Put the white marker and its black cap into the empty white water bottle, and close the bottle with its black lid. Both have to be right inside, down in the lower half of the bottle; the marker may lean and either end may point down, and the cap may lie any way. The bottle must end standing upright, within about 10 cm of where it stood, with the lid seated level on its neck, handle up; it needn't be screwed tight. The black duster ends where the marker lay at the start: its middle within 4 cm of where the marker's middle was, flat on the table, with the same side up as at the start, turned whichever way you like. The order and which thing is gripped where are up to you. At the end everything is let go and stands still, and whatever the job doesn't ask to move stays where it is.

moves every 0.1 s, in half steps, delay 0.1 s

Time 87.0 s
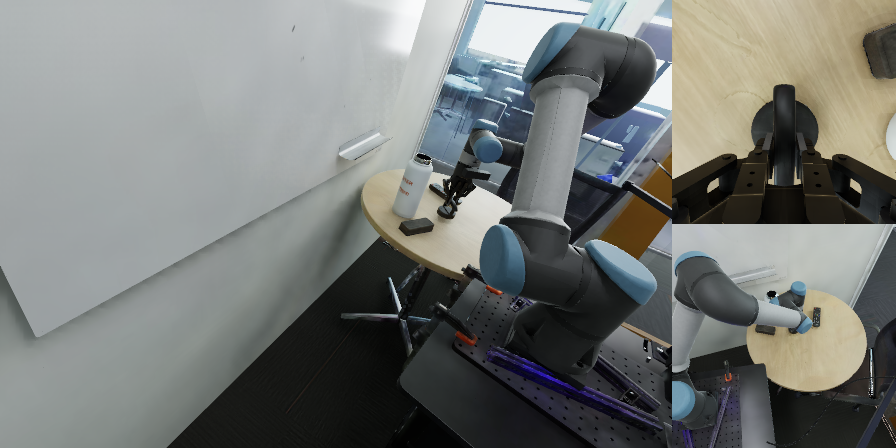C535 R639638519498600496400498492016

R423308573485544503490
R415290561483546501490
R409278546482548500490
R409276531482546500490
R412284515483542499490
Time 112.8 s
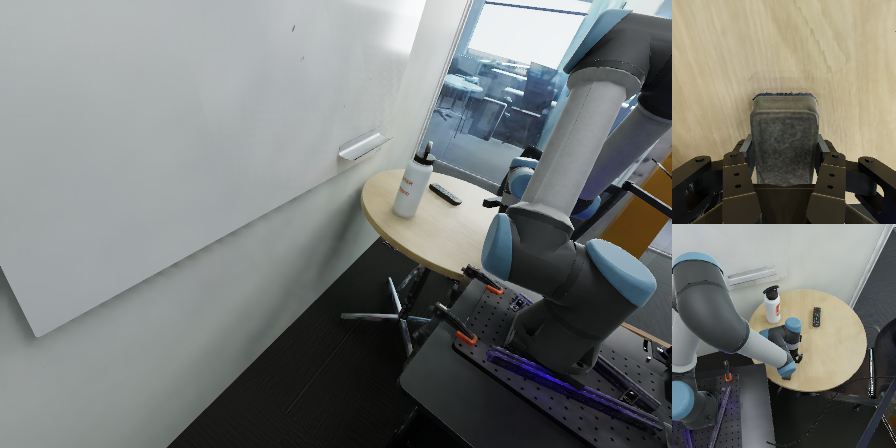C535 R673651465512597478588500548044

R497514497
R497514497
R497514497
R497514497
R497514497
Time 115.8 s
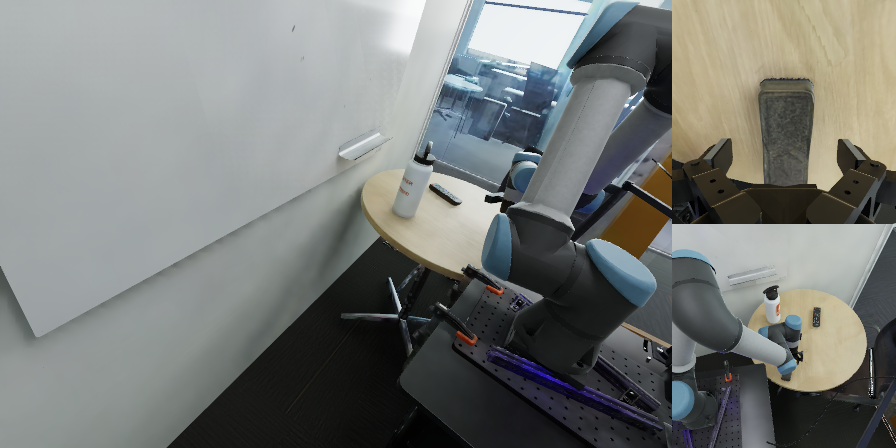C535 R673645465512596477588501548084

R502458501
R502470501
R502480501
R502488501
R502492501
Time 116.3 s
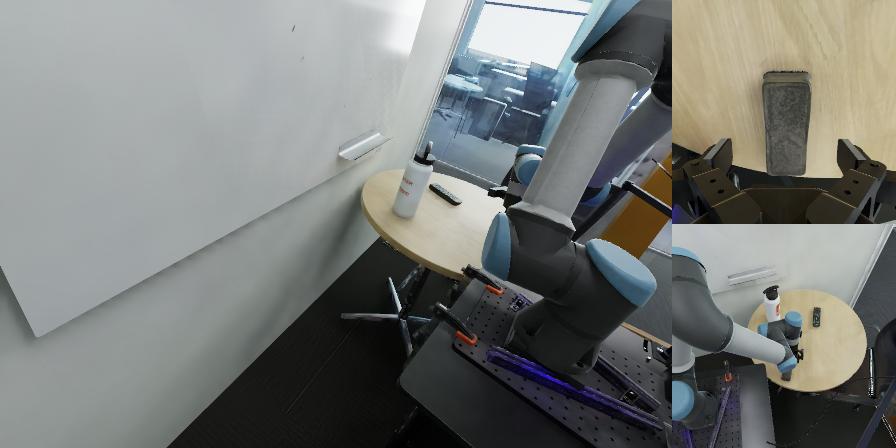C535 R673640465512597477588501548084

hold
hold
hold
hold
hold
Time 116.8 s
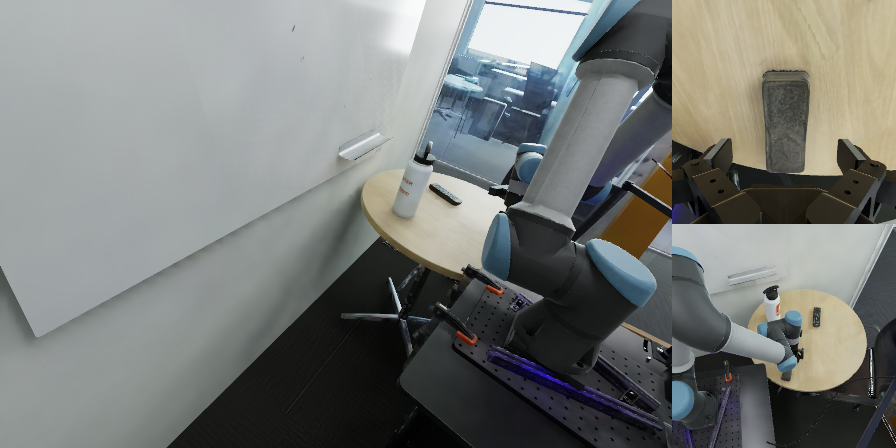C535 R673639465512597477588501548084

hold
hold
hold
hold
hold
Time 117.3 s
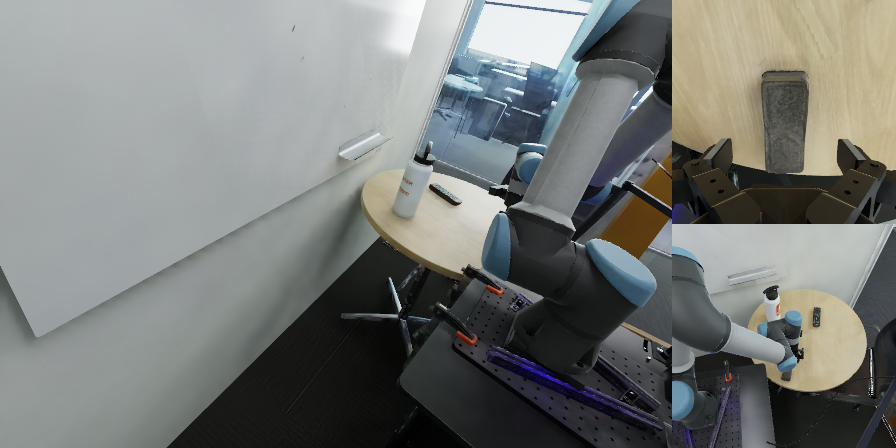C535 R673639465512597477588500548084

hold
hold
hold
hold
hold
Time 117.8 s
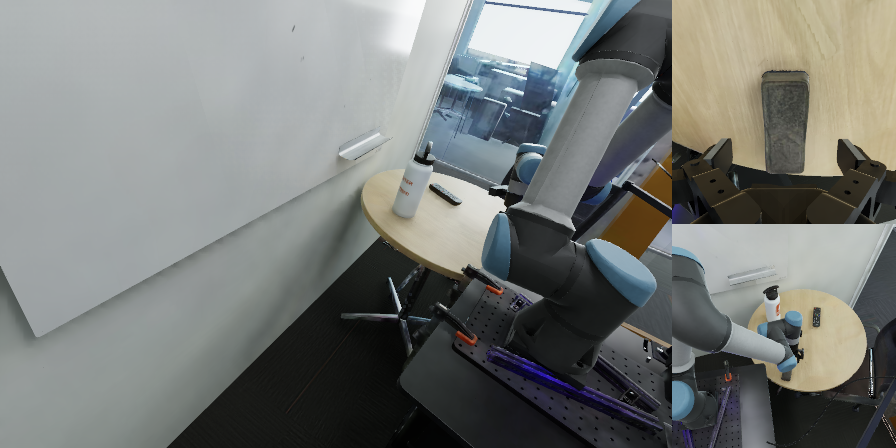C535 R673639465512597477588500548084

done
